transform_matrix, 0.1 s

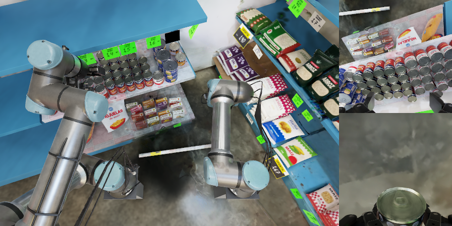R 716 -348 98, 6 -31 -95, 99 16 1, 66. L 367 375 932, 47 1 -88, -3 100 0, 88. Camera -148 40 1589, 45 1 -89, 0 -100 -2
right matrix: -0.152 0.987 0.062 0.716 0.936 0.163 -0.310 -0.348 -0.316 0.011 -0.949 0.098; gripper: 0.066
left matrix: -0.880 -0.026 0.475 0.367 -0.023 1.000 0.013 0.375 -0.475 0.000 -0.880 0.932; gripper: 0.088

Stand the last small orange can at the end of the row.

right matrix: -0.118 0.991 0.061 0.708 0.979 0.126 -0.162 -0.322 -0.168 0.041 -0.985 0.171; gripper: 0.026
